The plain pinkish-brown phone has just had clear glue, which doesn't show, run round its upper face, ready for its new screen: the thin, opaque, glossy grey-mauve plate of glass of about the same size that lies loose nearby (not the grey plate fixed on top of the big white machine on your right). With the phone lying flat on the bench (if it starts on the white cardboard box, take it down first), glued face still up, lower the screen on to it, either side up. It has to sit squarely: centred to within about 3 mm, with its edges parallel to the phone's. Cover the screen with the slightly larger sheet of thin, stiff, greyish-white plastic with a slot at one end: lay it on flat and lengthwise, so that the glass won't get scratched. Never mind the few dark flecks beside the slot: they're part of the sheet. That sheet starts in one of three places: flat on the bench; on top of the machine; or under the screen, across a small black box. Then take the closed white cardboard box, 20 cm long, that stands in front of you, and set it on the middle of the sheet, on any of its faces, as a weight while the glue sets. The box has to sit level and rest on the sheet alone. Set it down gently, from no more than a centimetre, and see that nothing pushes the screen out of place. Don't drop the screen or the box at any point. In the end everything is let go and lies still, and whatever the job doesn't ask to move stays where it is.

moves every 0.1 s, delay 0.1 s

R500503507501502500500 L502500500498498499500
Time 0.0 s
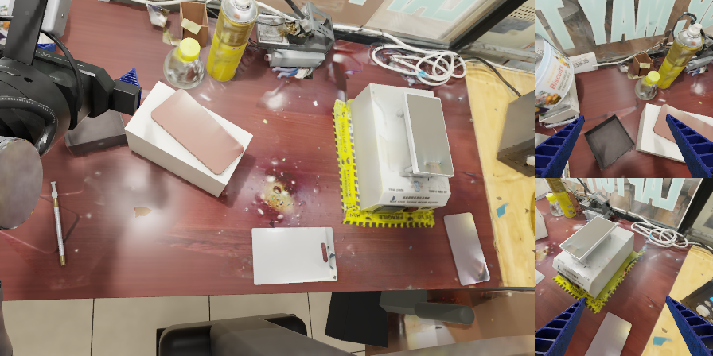C567 R678617295453557567582500558104e678539203 L475618328520558579598497478103e467605218

R500506514502503499500 L504500499497497499500
R499512529504507498500 L512499499494494498500
R499518543506510498500 L516500498491490497500
R498524550505513497500 L523497499488489496500
R501529554504516494500 L526498498486486495500
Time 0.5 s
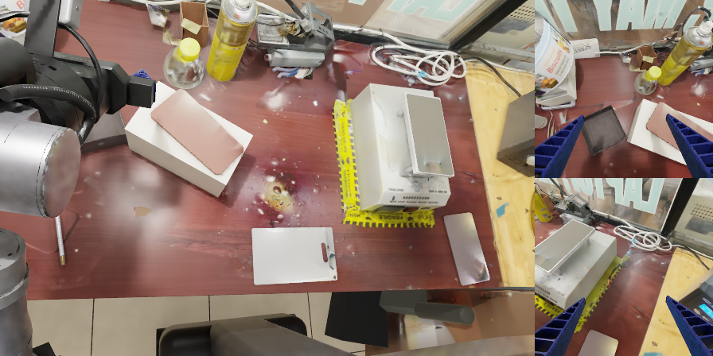C567 R681625312469554578590491543104e679544209 L479619326510570571599490496103e468604226

R503538543497519492500 L527498499486486495500
R506546532492520490500 L528500498485486495500e499487544
R507545504484516489500 L524502498484485495494e473468540
R502538487482511493500 L521504498484485496494
R506524484486507494500 L509504499491492499500
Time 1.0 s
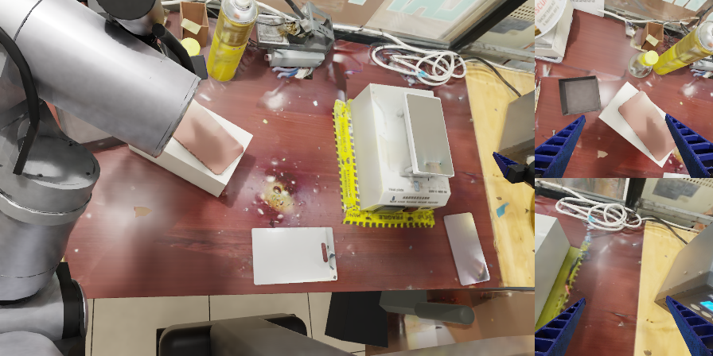C567 R686645322503571571597481515104e681543229 L493620324500587549594483530098e466596246

R505526473484505495500 L509505499491493499500
R503518478488503497500 L508505498493493498500e487475515
R500521474487504498500 L509504500491492499500e493474521
R502517478488503498500 L507505498492493498500
R495519466484502500500 L515511499491491498500
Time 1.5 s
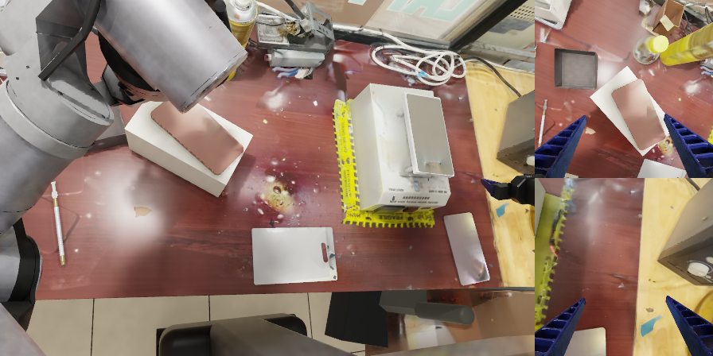C567 R687657310511586551597479513104e680539240 L497622323497593536589486544098e461584258

R494524451478503501500 L525522495486486496500e515490524
R488522442475502503500 L530531495484486495500
R485516442476502505500 L524537496484484495500
R483512447478501507500 L521536495485486496500
R482510452480501508500 L516531497488488497500e514496513
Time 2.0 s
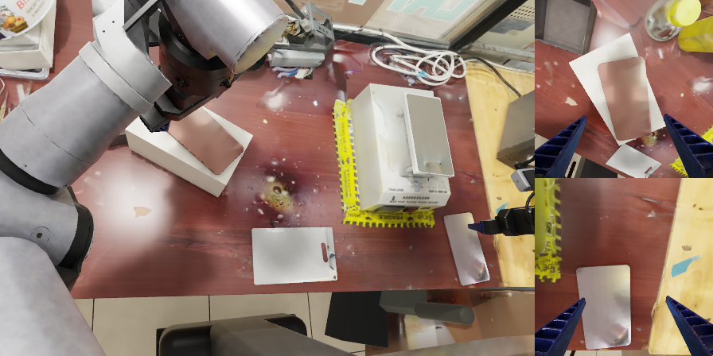C567 R680666281504599510599494516104e680540242 L510638319498600508573496569098e470583266

R489511472489501504500 L511521499492492497500e503490510
R495514489497500501500 L503513499495495499500
R498509495 L501505500498497500500
R500503497
hold
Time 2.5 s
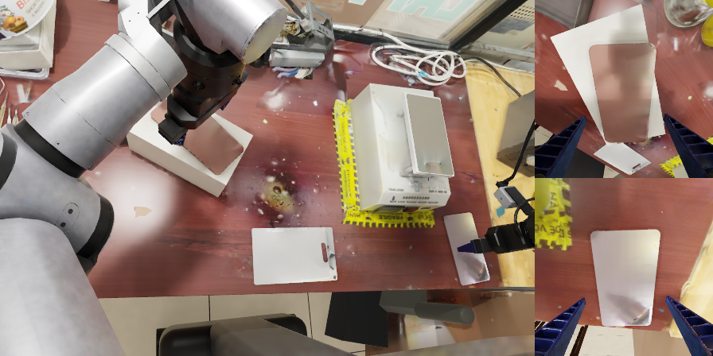C567 R676670274500600500599500516104e680543243 L513644319500600500566500575098e474582269

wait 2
L500505500
L500510500
L499515499
L499517498500501500500e494495500
L499515498e493492501
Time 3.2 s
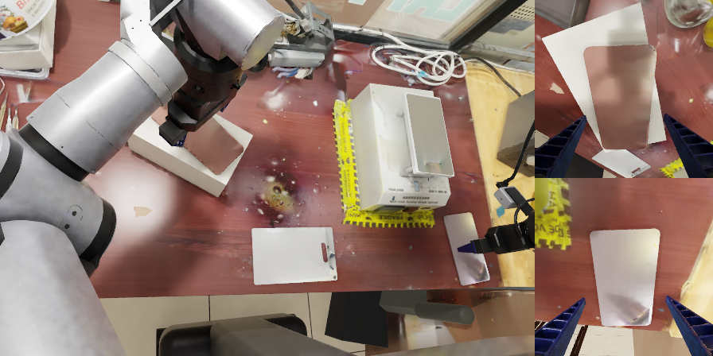C567 R676671273500600500599500515104e680543243 L514650319501600500567499575098e474582269

L496510500
L499505500500500501471
L499502500500500500471
L500500500500500500484
L500500500500500500492
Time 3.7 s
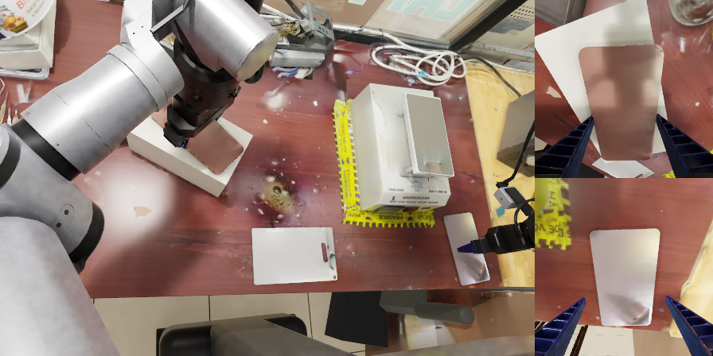C567 R676671273500600500599500515104e680543243 L513652319500600500567500574078e473581269

L500500500500500500491
L500500500500500500491
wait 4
L501494499
L502488499
L516485496501494500490
L529485491501487500490e504493507
L544488484500486499490e511495509
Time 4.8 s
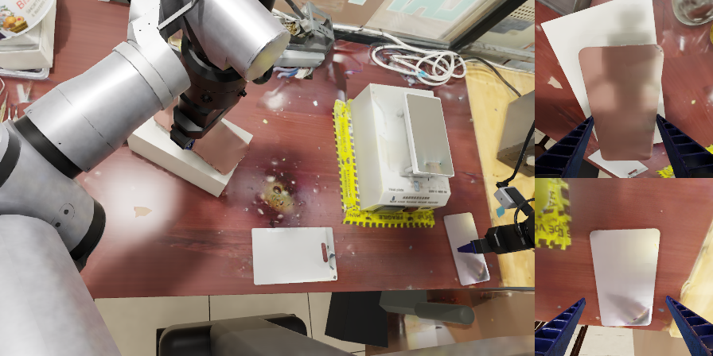C567 R676671273500600500599500515104e680543243 L520648315500600499558500582078e475581270

L547490483501485500490
L553494480501482500490
L553496480501480500490
L552498480500480500490e528500511
L552499480500480500490e530497511
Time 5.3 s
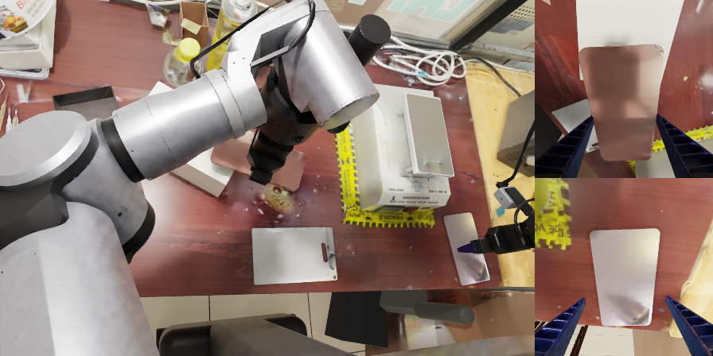C567 R676671273500600500599500515104e680543243 L545645304500600499523501597078e487584273

L547509483501480500490
L544519482500479500490
L529536486499487500490
L519548491500495500490e514508495
L505552495499496501490e507506496
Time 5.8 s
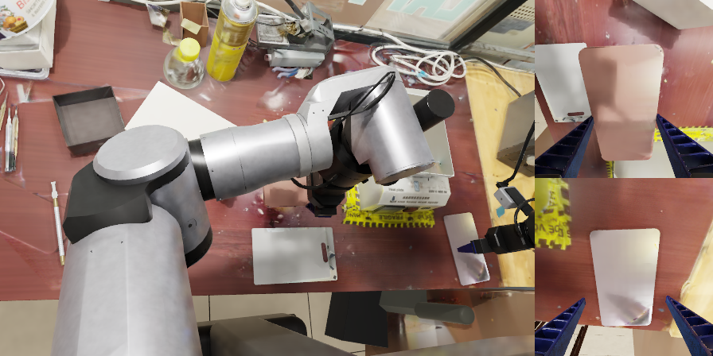C567 R676671273500600500599500515104e680543243 L564659296500600500494500600078e501588272

L500547498500498501490
L498534500
L499522497
L500509500
L499503499
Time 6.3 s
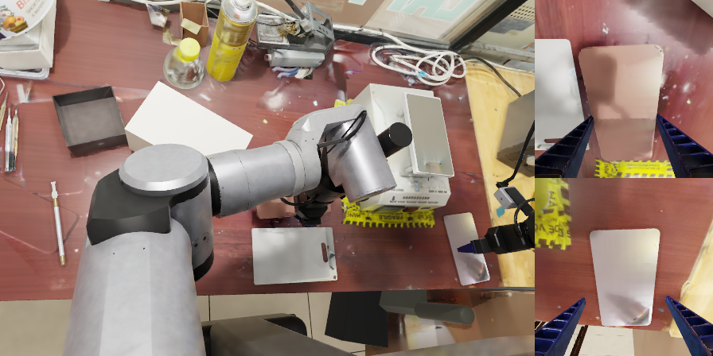C567 R676671273500600500599500515104e680543243 L564674296499600500492500600078e503591270

hold
hold
L501505500
L500510500
L499510499
L499507499
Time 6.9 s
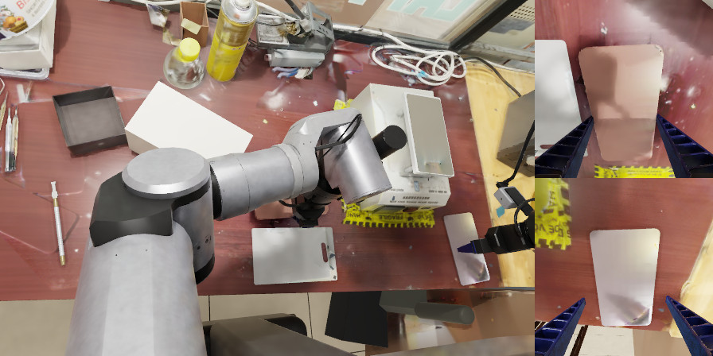C567 R676671273500600500599500515104e680543243 L564677296500600501492499600078e504592269

L500504499
hold
Le500496503
Le500496503
hold
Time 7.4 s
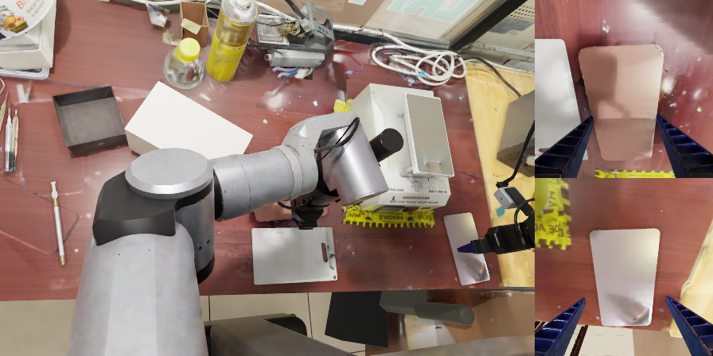C567 R676671273500600500599500515104e680543243 L565678296500600500492500600078e504592269

hold
hold
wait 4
L500500500500499500514
L500500500500499500511
L501500500500500500506
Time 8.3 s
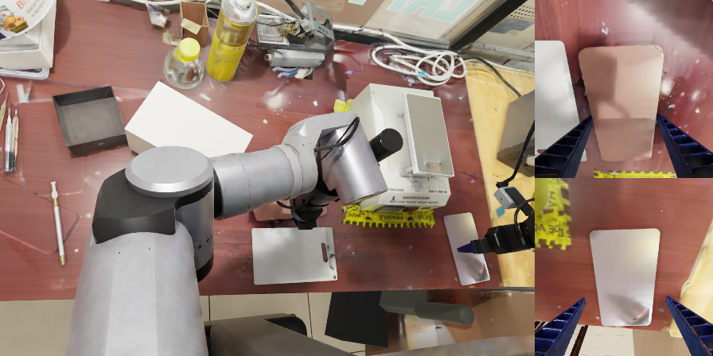C567 R676671273500600500599500515104e680543243 L564678296500600500491499600088e504591270

hold
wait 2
L501497500500500500508
L501495500500500500508
L497484498500500500496
L492474497500500500495
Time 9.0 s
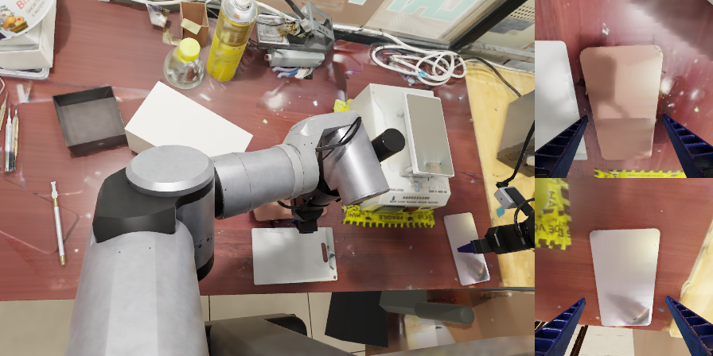C567 R676671273500600500599500515104e680543243 L564675295499600500491500600092e501590270

L482464493500501499479
L474458488500501499482
L468457486501500499470
R499500500 L467458484500501499479
L461464482500501499472e455479497
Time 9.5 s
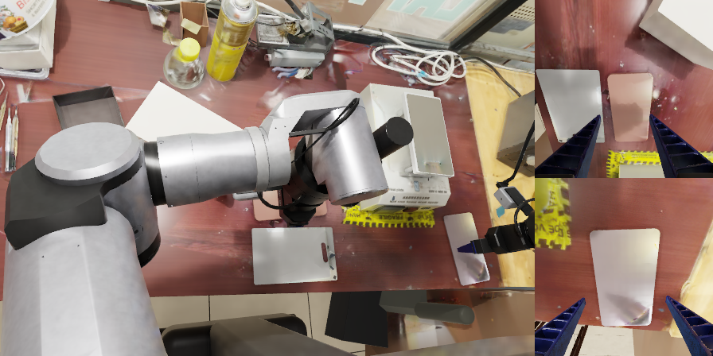C567 R676671273500600500599500515104e680543243 L548655290499600500492500600053e483584271

L458470481501500499481e451475492
L452481479501501500478
L451488478500501499487
L449495475499501499483
R500500499 L449498476500501500488
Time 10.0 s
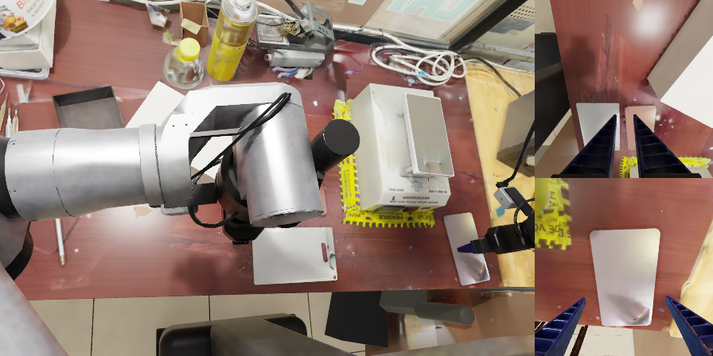C567 R676671273500600500599500515104e680543243 L523646281500600500493500600017e459574262

R500500500 L454500477500500500489
R500500500 L460500480499500500494
L472500486499500500493
L483500491
L494500495
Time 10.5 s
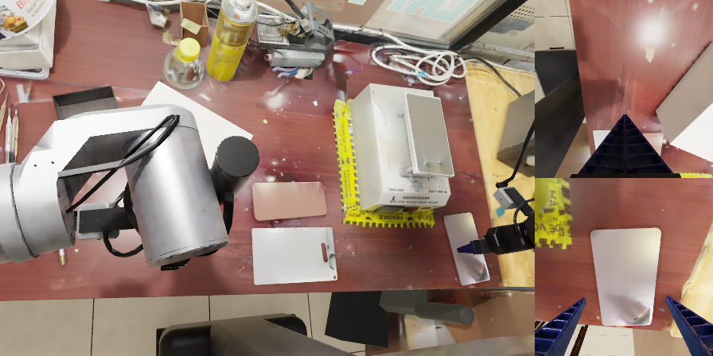C567 R676671273500600500599500515104e680543243 L504646273499600500493500600000e443565248

L498500498
hold
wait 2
R500506500
R501511500
R500515500500501500500
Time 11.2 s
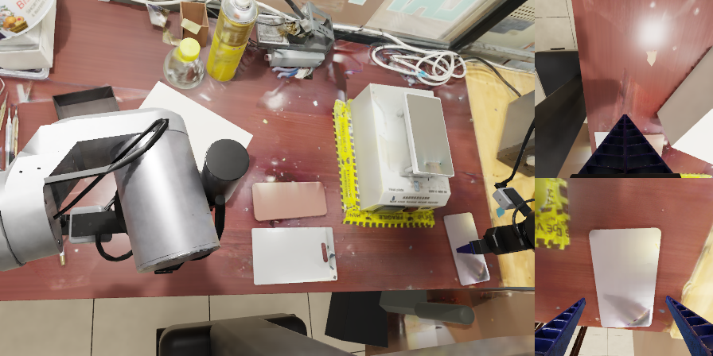C567 R676673273500600500599500515104e680545243 L504646273500600500493500600000e442564247

R501516500
R500512500
R501507500
R500503500500500500473
R500501500500500500473
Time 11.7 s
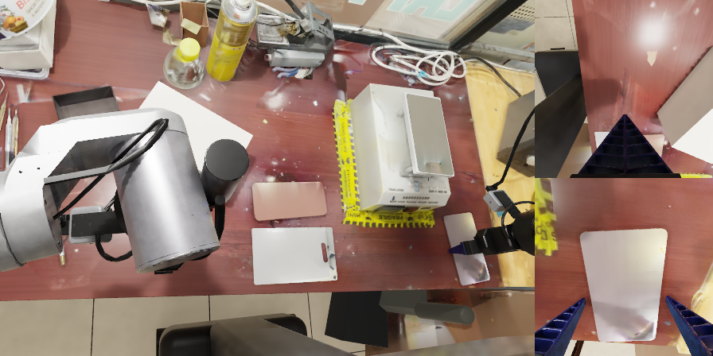C567 R676678273500600500599500514090e679550243 L504646272500600500493500600000e442564247

R500500500500500500485
R500500500500500500491
R500501500500500500491
R499501500500500500491
hold
hold
